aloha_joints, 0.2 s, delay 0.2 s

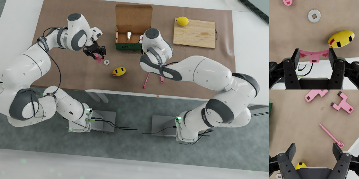R joints 36 -9 9 -134 2 125 106, 335 -60 127, -2 0 -100, -88 -47 2, 82. L joints -37 -29 17 -147 -5 115 -20, 339 263 154, -15 -18 -97, 6 -98 17, 61. Camera -141 -8 1182, 26 1 -97, 8 -100 1
[-0.652, -0.509, 0.291, -2.573, -0.088, 2.016, -0.356, 0.70, 0.626, -0.150, 0.152, -2.331, 0.039, 2.180, 1.858, 0.94]

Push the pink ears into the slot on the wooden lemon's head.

[-0.604, -0.492, 0.295, -2.484, -0.136, 1.979, -0.511, 0.24, 0.663, 0.027, 0.217, -2.199, 0.012, 2.222, 1.997, 0.94]
